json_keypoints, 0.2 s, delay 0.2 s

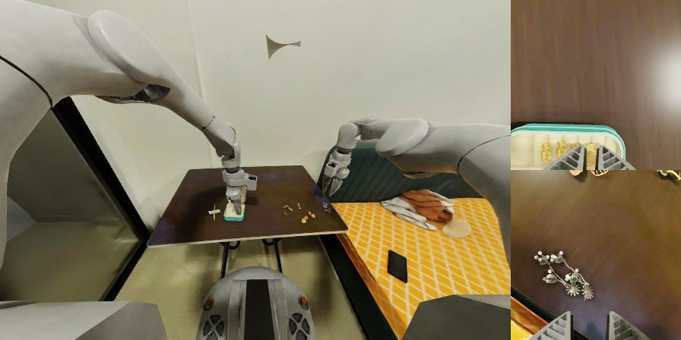R 467 -384 81, 1 0 -100, 77 64 1, 25. L 369 86 41, -1 -6 -100, -100 6 0, 7. Base. Camera -120 22 580, 85 -2 -52, -2 -100 1
{"right": {"points": [465.0, -384.2, 201.4, 449.4, -398.7, 81.2, 483.9, -370.1, 81.7]}, "left": {"points": [369.6, 93.0, 160.8, 355.1, 87.0, 41.0, 382.3, 85.3, 41.0]}, "base": [0.0, 0.0, 0.000]}

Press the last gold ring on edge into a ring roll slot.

{"right": {"points": [465.0, -384.3, 201.4, 441.0, -405.6, 81.1, 492.2, -363.2, 81.7]}, "left": {"points": [370.0, 92.7, 159.5, 350.0, 86.5, 39.5, 390.6, 84.0, 39.8]}, "base": [-0.1, -0.2, 0.000]}
